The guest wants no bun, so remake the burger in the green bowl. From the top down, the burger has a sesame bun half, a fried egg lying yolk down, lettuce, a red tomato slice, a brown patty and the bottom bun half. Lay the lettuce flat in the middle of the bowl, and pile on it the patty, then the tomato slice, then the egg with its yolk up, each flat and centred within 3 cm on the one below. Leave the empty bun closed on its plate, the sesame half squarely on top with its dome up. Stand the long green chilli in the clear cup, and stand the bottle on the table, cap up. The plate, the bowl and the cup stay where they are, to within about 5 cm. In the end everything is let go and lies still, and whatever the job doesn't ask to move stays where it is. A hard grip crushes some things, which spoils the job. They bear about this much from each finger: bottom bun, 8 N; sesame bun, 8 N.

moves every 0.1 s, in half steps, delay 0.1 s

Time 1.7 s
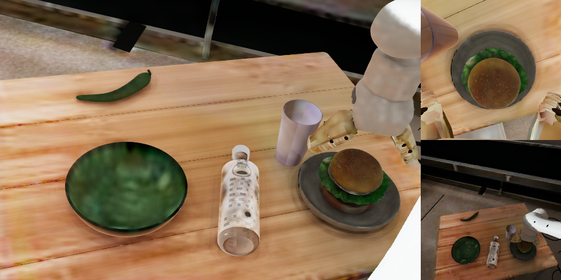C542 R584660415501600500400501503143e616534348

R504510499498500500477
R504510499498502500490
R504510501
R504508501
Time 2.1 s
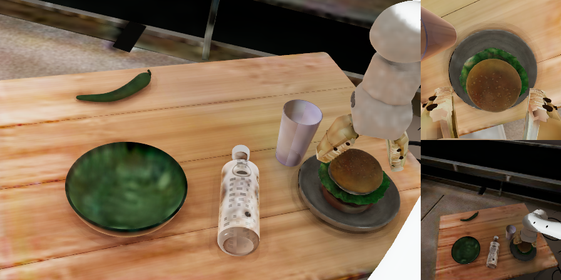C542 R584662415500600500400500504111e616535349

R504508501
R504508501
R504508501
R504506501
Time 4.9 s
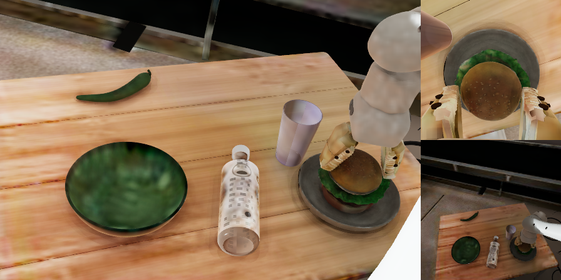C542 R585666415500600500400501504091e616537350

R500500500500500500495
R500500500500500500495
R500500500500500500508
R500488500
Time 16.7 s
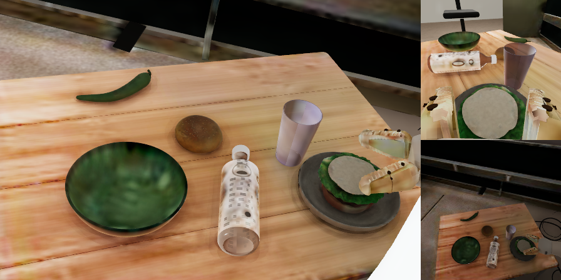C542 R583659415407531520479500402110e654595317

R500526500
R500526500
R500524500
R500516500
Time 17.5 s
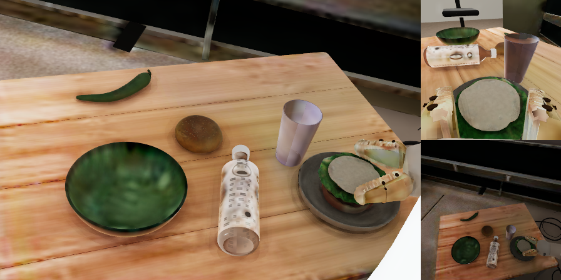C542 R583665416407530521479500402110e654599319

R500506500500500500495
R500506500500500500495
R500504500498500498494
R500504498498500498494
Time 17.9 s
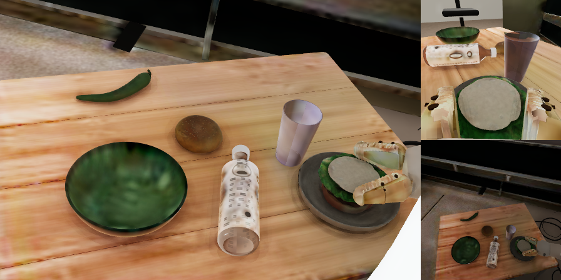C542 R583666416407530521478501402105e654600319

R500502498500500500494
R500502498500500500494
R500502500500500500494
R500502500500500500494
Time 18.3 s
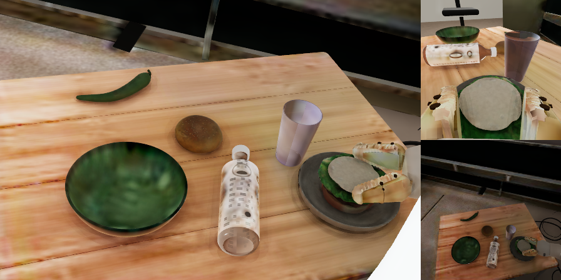C542 R583666416407531521479500402097e654600319

R500502500500500500494
R500502500500500500495
R500500500500500500495
R500488500500500500507
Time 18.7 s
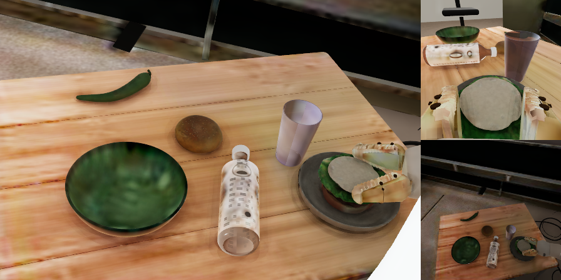C542 R583666416407531521479500402095e654599319

R500476500
R500466500
R500462502
R500472502
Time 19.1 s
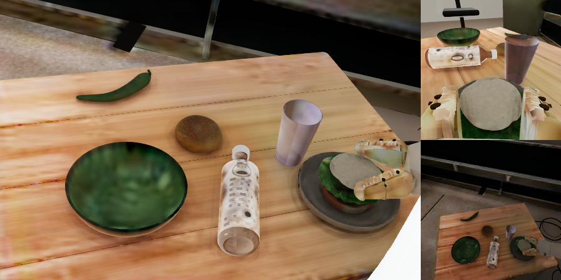C542 R583663415407531520479500402095e654598318

R500482502
R500490502
R500490502
R500490502
R500492502
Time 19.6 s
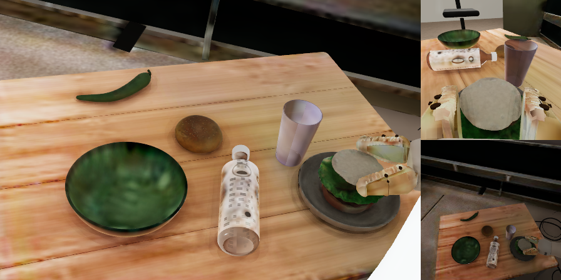C542 R583661415407531520479500402095e654596317

R500494502
R500496502
hold
hold
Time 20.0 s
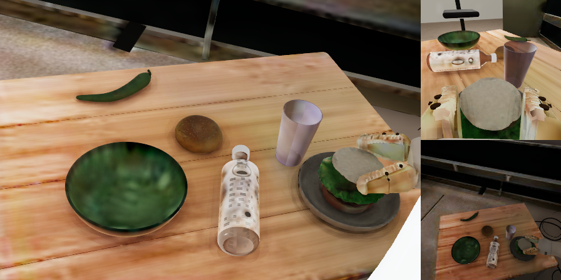C542 R583660415407531520479500402095e653594319

hold
R493476521498502500500e494476517
R475414571496506498500e477420555
R444340622499508496500e450362594
R415288644500508498500e424330607
R405290627502506498500e416342590
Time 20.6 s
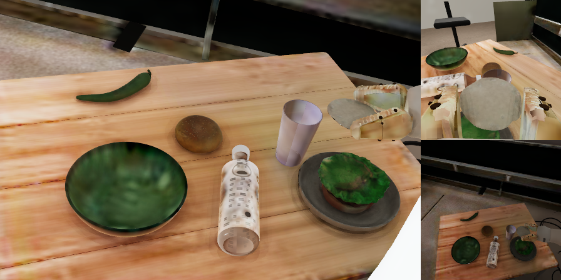C542 R576637433408530526472497404095e648579328

R425352581504504497500e437392554
R464436532e471452521
R493490505
R502506500
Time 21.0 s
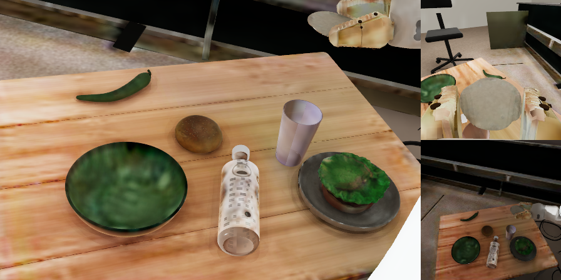C542 R564611447409530529470499405095e638559339

R502506500
R500506500
hold
R493522519502500500500e497520520
R475576567504502502500e487570567
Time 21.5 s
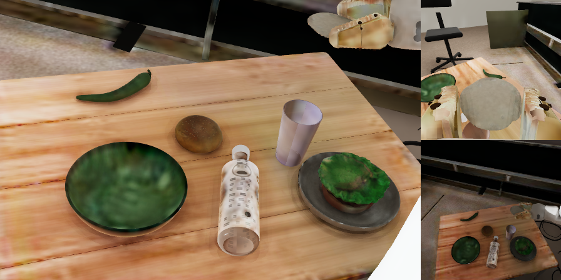C542 R564613447409530529469499405096e637562341

R449650616503506504500e467630617
R423718631499508504500e444674642
R411754614496508499500e425688632
R417742578495506495500e423668601
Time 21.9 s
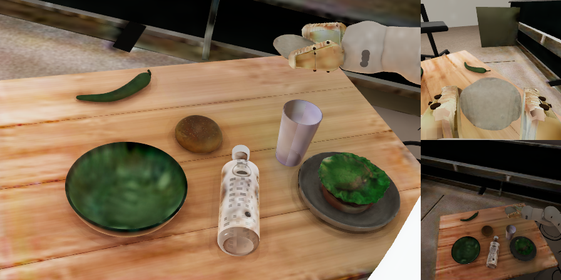C542 R555643470411528535464502407096e630584360

R443670539494504497500e442612559
R472576511e473550525
R496520501
hold
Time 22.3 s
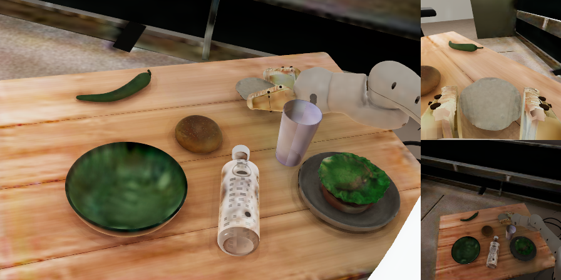C542 R545671478412531536462500408096e621604372

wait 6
R500510500
R500518500
R496522499
R496520499
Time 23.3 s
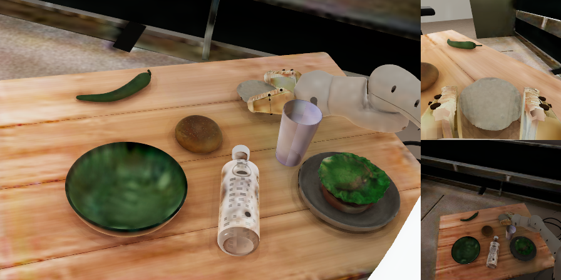C542 R546674478412531537461500408096e621606372

R496514499
R498512500
R498514500
R496512499
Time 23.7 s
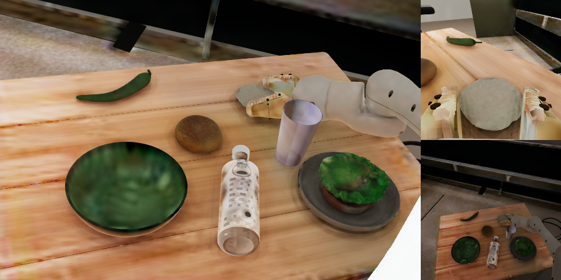C542 R546676478412531537461500408096e620608372

R496506499500498500515
R498502500500498500515
R498502500500500500509
hold
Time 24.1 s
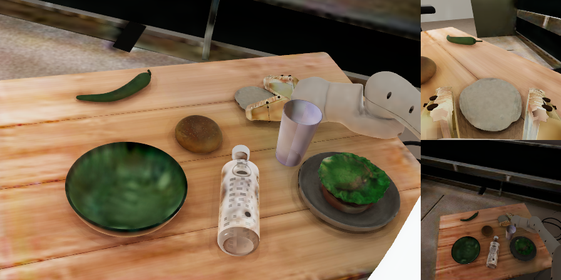C542 R546677478412531536462500408109e619609373

hold
hold
R500488498500500500530
R500476498500500500530
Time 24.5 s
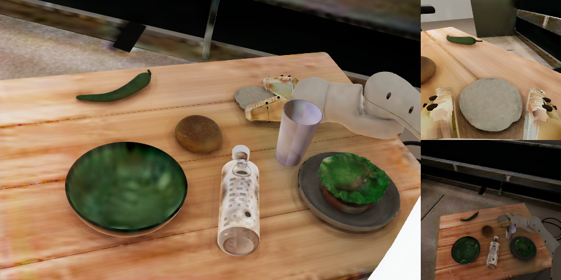C542 R545677478412531536462500408117e619609373

R504466502500500500516
R501466504
R502476502
R502488500
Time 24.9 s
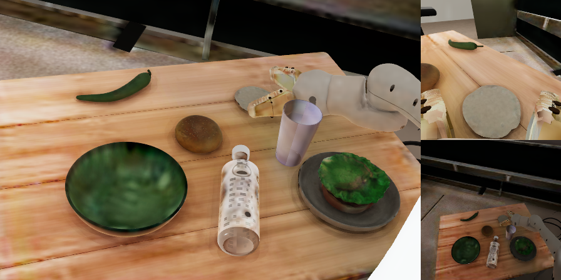C542 R545672478412531536462500407139e620605372

R502496500
hold
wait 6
R502474498e504478497
R509408489502496498500e516424488
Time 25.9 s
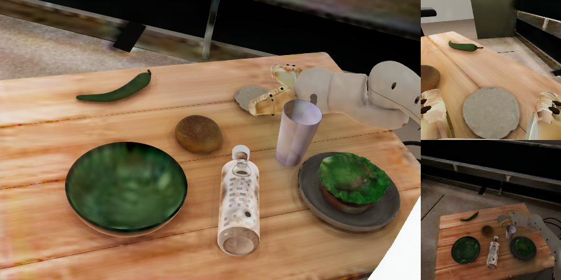C542 R545671478412531536462500407139e621602371

R519340476503492494500e524368473
R531308464503492492500e524338455
R534326458503494492500e519346448
R529386465501496492500e512394457
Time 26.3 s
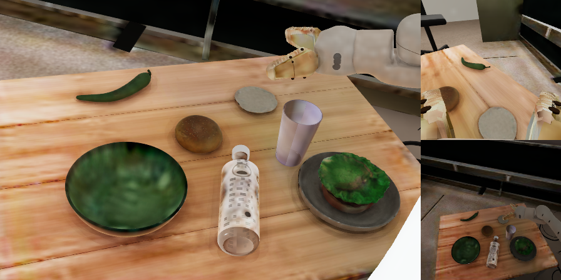C542 R549642472411533532466501406139e625581366

R514450484e505454478
R502488496
hold
hold
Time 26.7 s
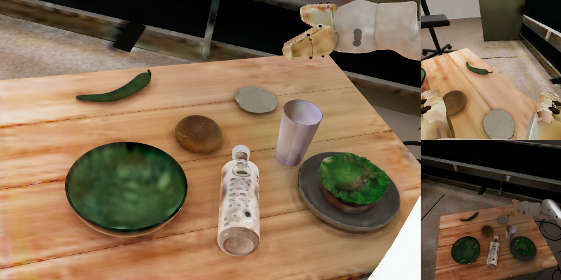C542 R552631469412535531468502405139e626569361

hold
R506510487500498498500e507500493
R526534457499494490500e521502475
R553560416496488481500e543506451
R577576383493482477500e557510431
R592588361493480473500e563512415
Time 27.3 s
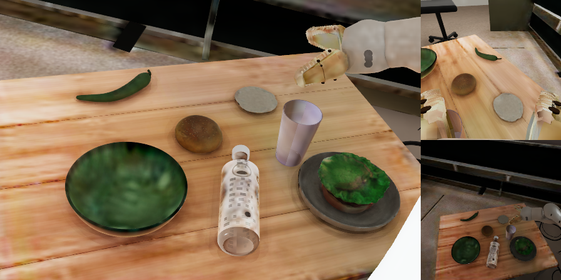C542 R558641456414545523475503403139e631570355

R598590351494480471500e565514405
R596582351492482471500e559512403
R585568370493486475500e548512411
R568550398494488481500e535510428
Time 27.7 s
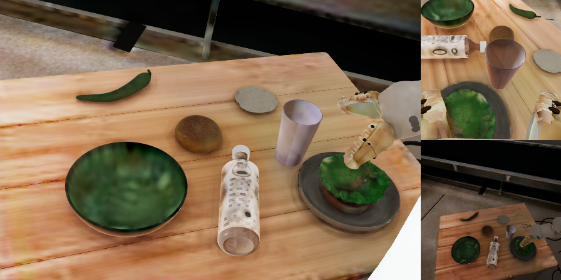C542 R578659426425565508491502400139e643572338

R540528437498494488500e522508454
R513508477e508504481
R501498496
hold
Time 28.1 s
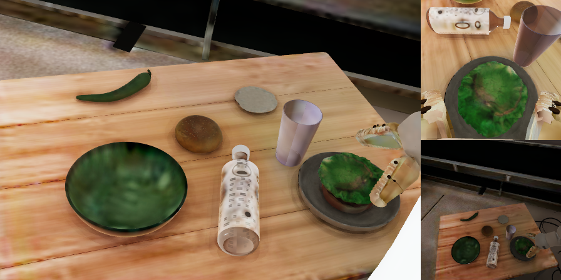C542 R585665415430571504496501400139e647573329

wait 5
R500512502
R500522502
R500530500
R500528500
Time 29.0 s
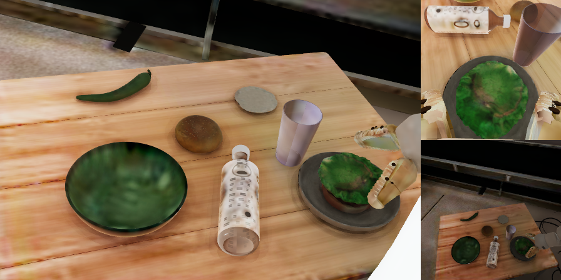C542 R585667415429571504495501400139e647574330

R500526500
R500522502
R502520500
R502518500
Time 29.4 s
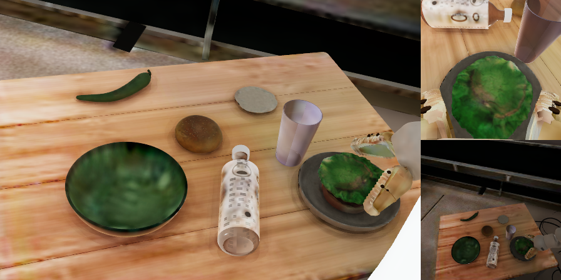C542 R585671415429571504495501400139e647577331

R502514500
R502510500
R502506500498498500494
R502504500498500500494
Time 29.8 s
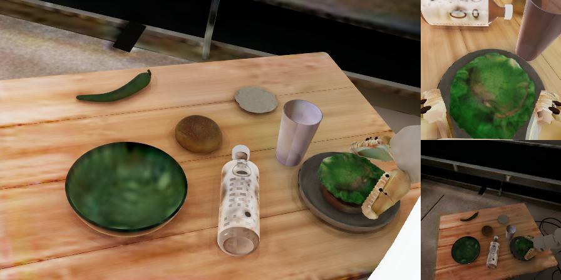C542 R585673415429571504496501400138e647578331

R500502502500500500488
R500502500500500500488
R500502498500500500488
R500502498500500500488
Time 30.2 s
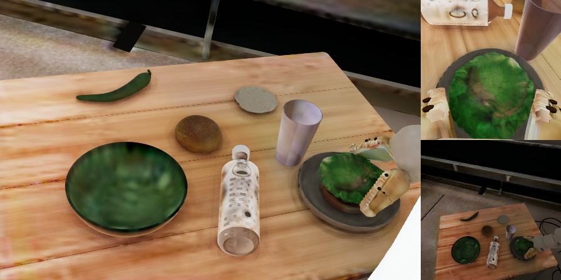C542 R585673415429571503496501400127e647578332

R500502498500500500494
R500502500500500500494
R500490500500500500494
R500476500500500500504
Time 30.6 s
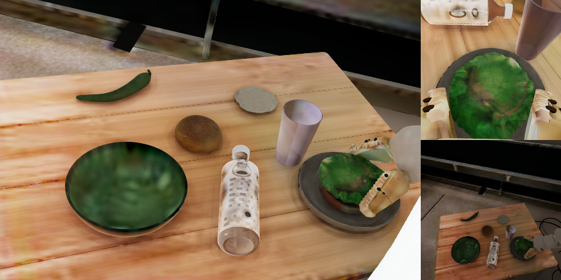C542 R585673415429571503496501400126e647578331

R502466500
R500464502
R498474504
R498486504
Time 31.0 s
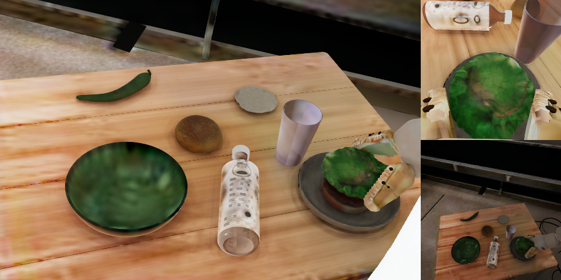C542 R585669415430571503496500400126e647576330

R498492502
R498494502
R500494502
R500496502
R500496502
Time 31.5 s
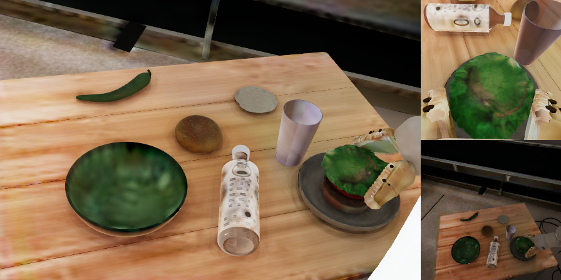C542 R585668415429571503496500400126e647575330

hold
hold
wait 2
R482466500500496500500e489466507
R440392496502490500500e462394513
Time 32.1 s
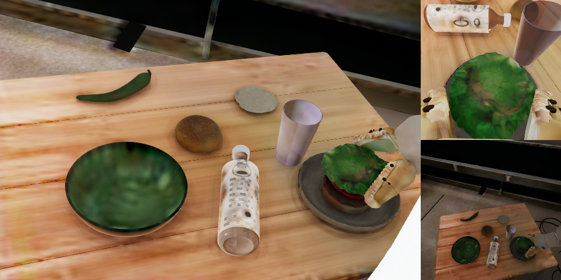C542 R584666415429570503496500400126e646572330

R413344489502486498500e436342512
R429368487502490496500e439364502
R471442492502494496500e468434498
R497490496
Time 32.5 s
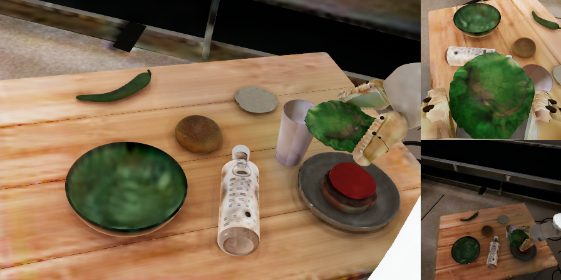C542 R570641413428570499502501400126e638551332

R502506498
R500504498
R500504498
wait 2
R481506504e493498511
R426518511500494498500e474498545
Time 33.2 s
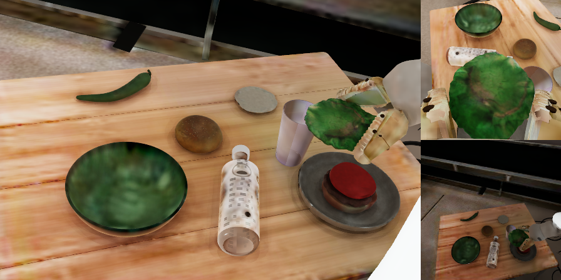C542 R570641413429570499503501400126e635549334

R355532516500486498500e446498588
R293544508500478500500e418500623
R260552485498474500500e392500637
R251558458498474500500e372500637
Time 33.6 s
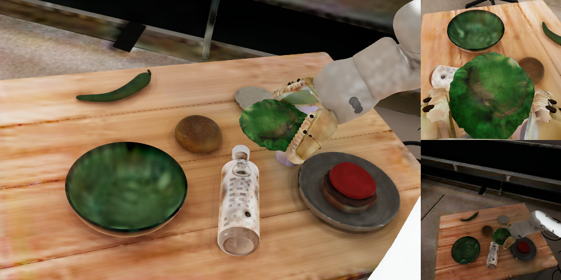C542 R539649416430571493511502401126e624549350

R265556434498474500500e363502624
R300550422496476498500e368502602
R348540426498480498500e388502574
R408526448498486500500e428502543
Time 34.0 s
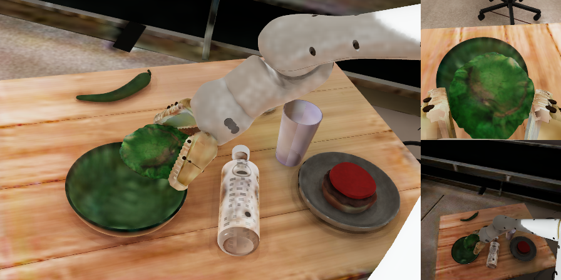C542 R496659404432571482526501404126e600549372

R463512477e469502518
R492504497
hold
hold
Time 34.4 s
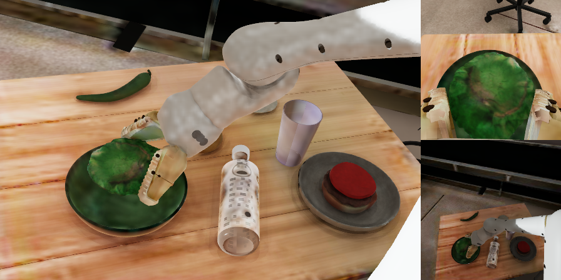C542 R488661399433571478531500405126e592549377

hold
R500512500
R500524500
R498532500
R498522500
R498520500
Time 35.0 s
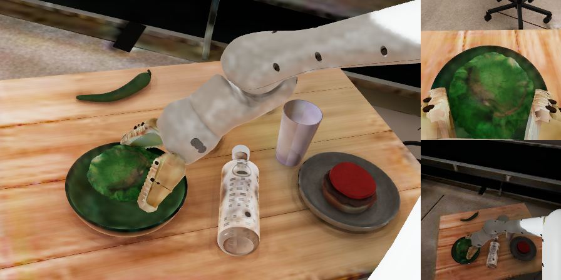C542 R488665399433571478531500405126e592552378

R500526502
R500530500
R498520500
R498516500
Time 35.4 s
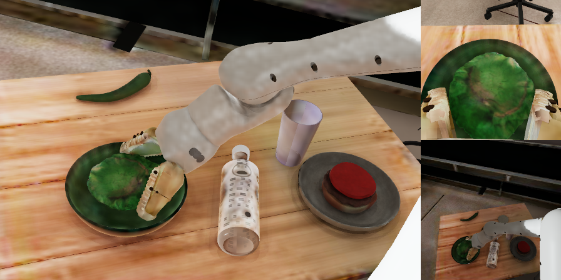C542 R487670399433571478531500405126e591555380

R500516502
R500512502502500500514
R501504504502502500510
R502502502500502500505
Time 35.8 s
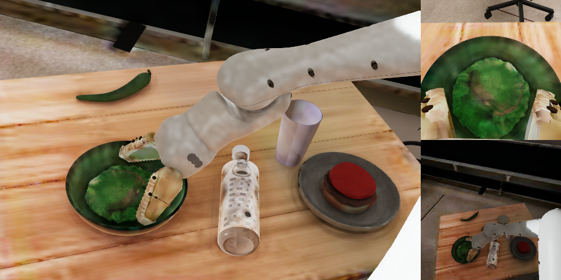C542 R487672399432570478531500405131e591556381

R504504502
R504502502
R504502502
R504492501
R504478501
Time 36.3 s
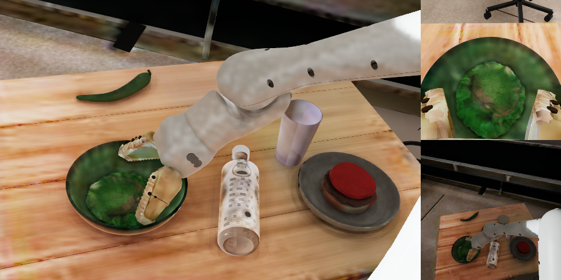C542 R487672399432570479530500405132e591556381

R502468500
R498466500
R494474497
R494474497500498500506
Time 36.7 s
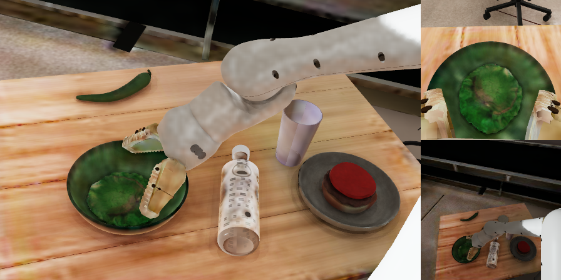C542 R488668399433571479530500404135e592553379

R494468497500498500506
R494462499
R494470497
R494484497
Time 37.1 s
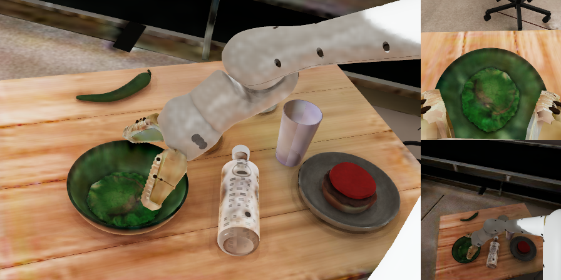C542 R488663400433571479530500405140e592550377

R495492495
R495494495
R495494495
R495494495
R494494497
R496496498
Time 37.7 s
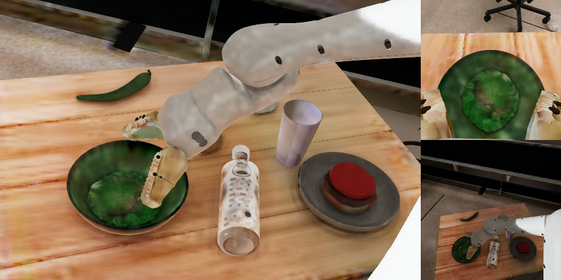C542 R488662399433571479530500405140e592549377

hold
hold
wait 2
R529492512500506498500e516486486
R602474537499524494500e550452444
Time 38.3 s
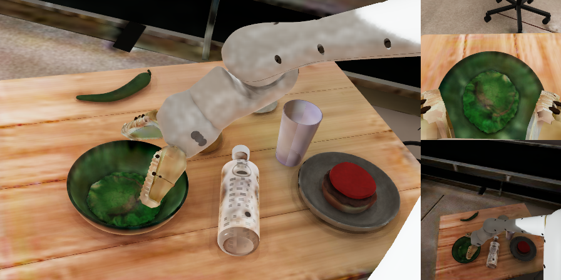C542 R488661399433571479530500405140e594547374

R697450566499546490500e587414390
R763430570502564488500e603392344
R784418550504570488500e591392322
R753424524505562491500e566410333
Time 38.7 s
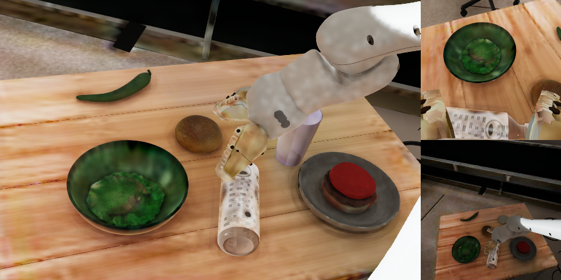C542 R526650409433574500496497400140e607533355

R670446508505542495500e535442385
R575476499502518498500e513476449
R518496500
hold
